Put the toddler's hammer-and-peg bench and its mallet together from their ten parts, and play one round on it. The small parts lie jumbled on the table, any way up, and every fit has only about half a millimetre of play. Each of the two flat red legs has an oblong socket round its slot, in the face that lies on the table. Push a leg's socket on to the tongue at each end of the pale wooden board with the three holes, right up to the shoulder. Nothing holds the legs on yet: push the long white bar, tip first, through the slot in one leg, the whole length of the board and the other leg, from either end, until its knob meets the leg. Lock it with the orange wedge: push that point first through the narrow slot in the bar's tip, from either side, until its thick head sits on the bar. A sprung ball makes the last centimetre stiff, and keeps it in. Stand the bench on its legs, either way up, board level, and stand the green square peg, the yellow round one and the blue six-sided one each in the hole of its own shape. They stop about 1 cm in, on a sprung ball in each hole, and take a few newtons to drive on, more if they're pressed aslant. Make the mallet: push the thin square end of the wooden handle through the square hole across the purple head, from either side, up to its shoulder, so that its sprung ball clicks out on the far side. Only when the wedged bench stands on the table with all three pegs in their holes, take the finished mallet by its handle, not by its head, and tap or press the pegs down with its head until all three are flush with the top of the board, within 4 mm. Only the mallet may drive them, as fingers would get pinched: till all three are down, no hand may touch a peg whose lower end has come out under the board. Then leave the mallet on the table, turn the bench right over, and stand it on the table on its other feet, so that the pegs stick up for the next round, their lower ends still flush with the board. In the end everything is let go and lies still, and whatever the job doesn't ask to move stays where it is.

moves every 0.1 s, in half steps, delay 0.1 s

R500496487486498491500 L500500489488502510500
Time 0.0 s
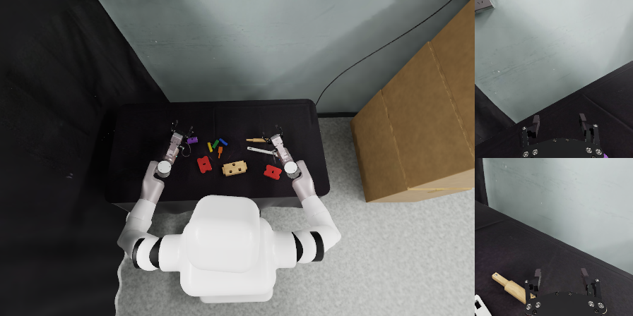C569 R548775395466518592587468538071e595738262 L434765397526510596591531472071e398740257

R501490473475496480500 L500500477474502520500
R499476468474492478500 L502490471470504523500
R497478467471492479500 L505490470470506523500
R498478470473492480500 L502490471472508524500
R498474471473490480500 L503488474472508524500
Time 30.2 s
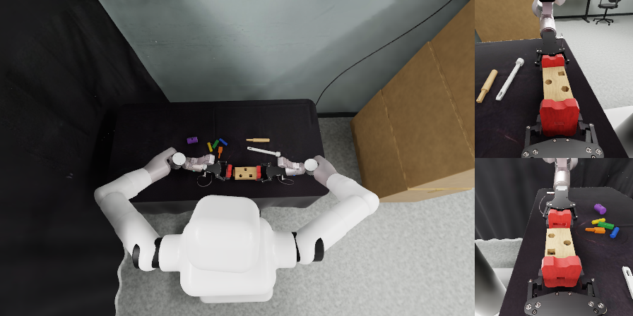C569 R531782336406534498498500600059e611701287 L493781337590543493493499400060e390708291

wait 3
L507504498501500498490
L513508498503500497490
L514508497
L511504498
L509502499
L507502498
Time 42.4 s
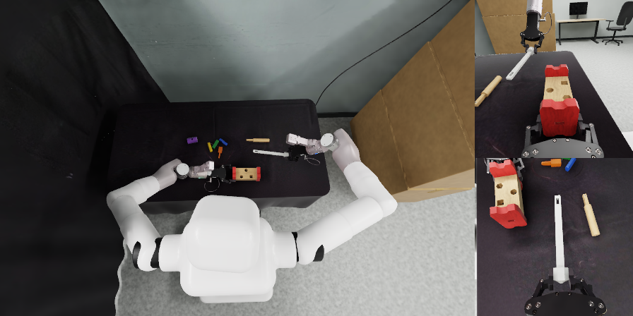C569 R568777357441581508512499599025e617686282 L500787336597525503503501400060e396719289

R553496443499486496490
R530496464499490497490
R527506467499490497490
R529514462501488498490
R534518459498490499490
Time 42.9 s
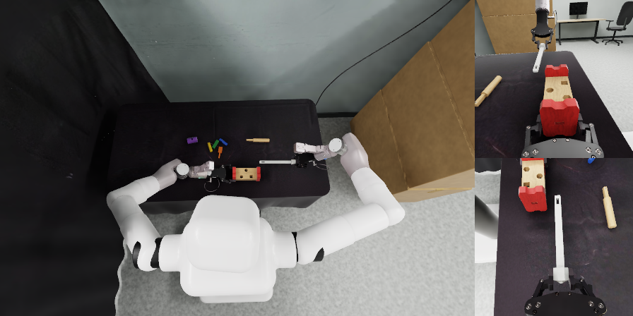C569 R578777347443582502501498600025e620685276 L500787336597525503503501400060e396719289

R527516465496492499490
R522514474499494497490
R513510481
R499510485498496499490
R490510488
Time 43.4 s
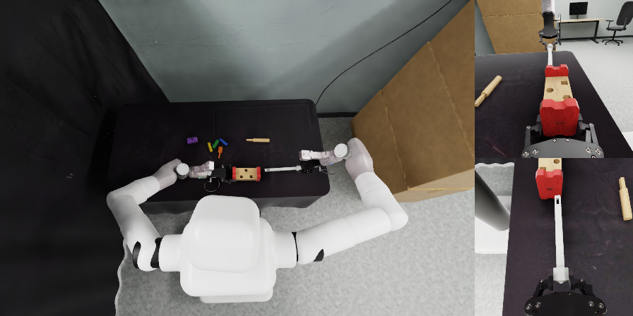C569 R583779341444583499496499600025e621685274 L500787336597525503503501400060e396719289

R486510486
R486510486500496500490
R488510487
R488510487
R493510489
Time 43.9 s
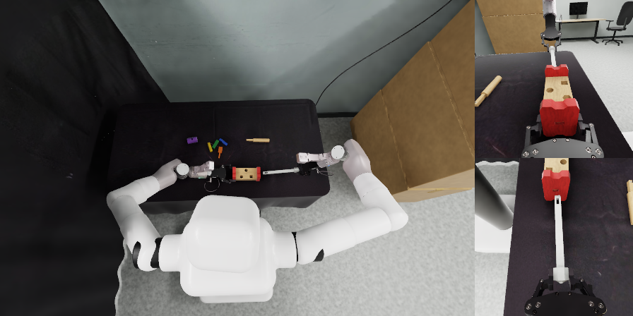C569 R580781339444583497494499600025e621685273 L500787336597525503503501400060e396719289

R496506492
R497504497
R499504497
R499504497
R499502497
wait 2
R490502498500498500490
R481502500
R483502500
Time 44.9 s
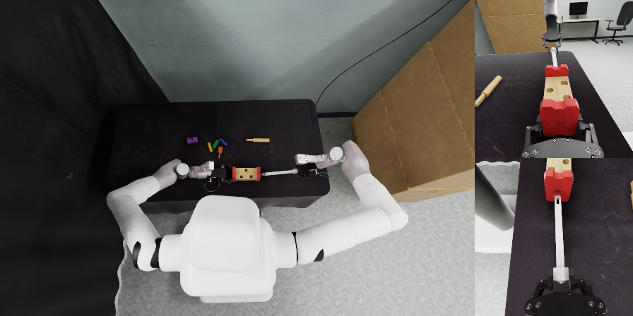C569 R578782338444583497493499600025e621685273 L500787336597525503503501400060e396719289

R487500500
R492500499
R494500500
R497498503
R496494505
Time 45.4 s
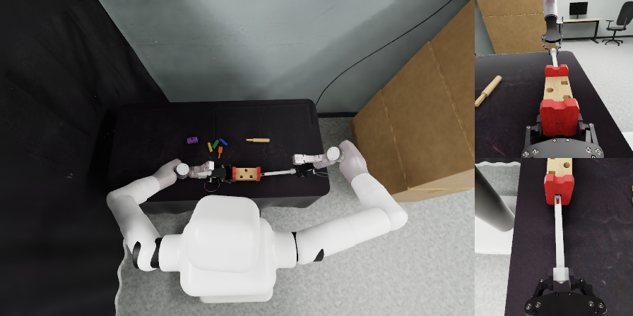C569 R576782338445583497493500600025e621685274 L500787336597525503503501400060e396719289

R495492507
R495490509
R494498504501500504490
R494506500501502509490
R498514495500506511490
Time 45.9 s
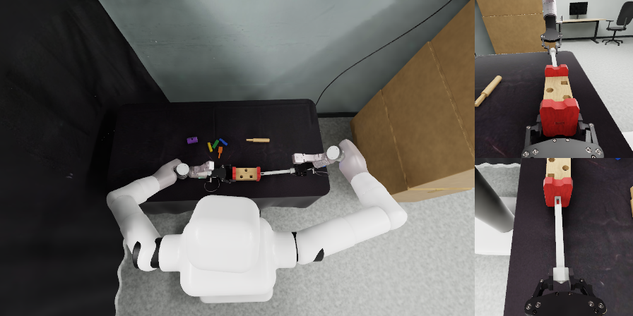C569 R575782339443582497493499600026e621685274 L500787336597525503503501400060e396719289

R496516492498506510490
R496514492499504508490
R498510495
R498508495501502504490
R496510494500504506490
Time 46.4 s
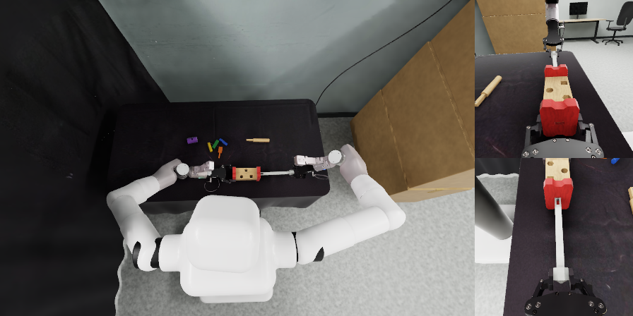C569 R574785337437578499497499600026e621687274 L500787336597525503503501400060e396719289

R495514492498504506490
R496510494
R499504497
hold
hold
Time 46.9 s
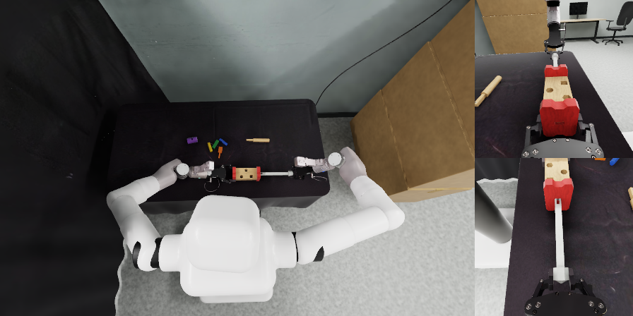C569 R574787337435576500499499600026e620687274 L500787336597525503503501400060e396719289

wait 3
R494500500
R488496504501498498490
R483496505
R482496504
R484496503
R484496503
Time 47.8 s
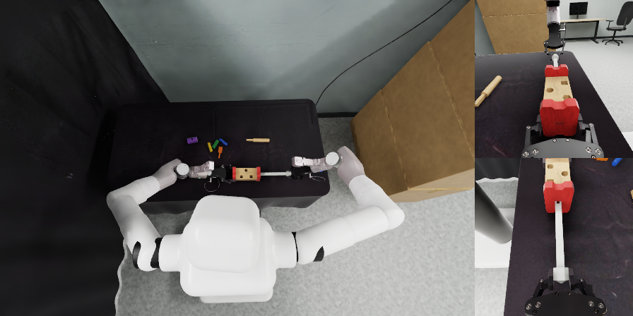C569 R571787336436577499498500600026e620687275 L500787336597525503503501400060e396719289

R484498503
R482498504
R488496504
R489496502
R486496503
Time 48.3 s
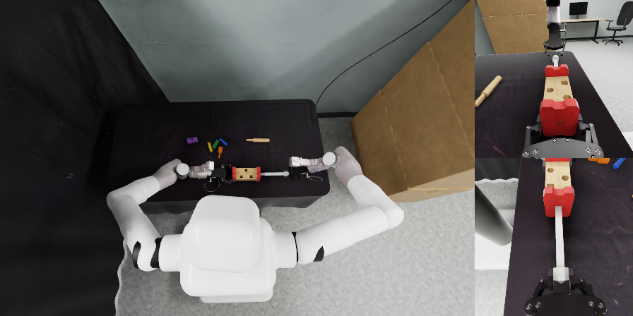C569 R568787336436577499498500600026e620687275 L500787336597525503503501400060e396719289

R486496503
R492496504
R496496505
R496496505
R496496505
R497498503
R497498503
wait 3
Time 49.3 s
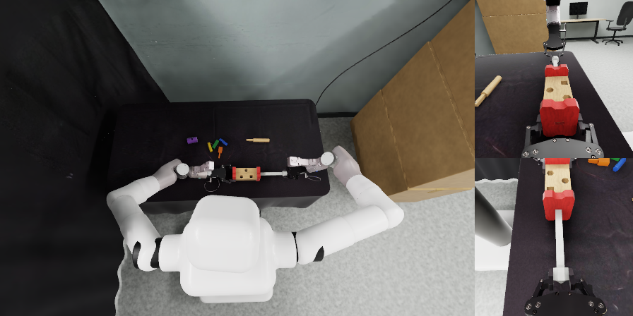C569 R566786337436577499498499600026e620687275 L500787336597525503503501400060e396719289

hold
R481498500
R465498498503500499490
R450498497
R444498497
R443498499
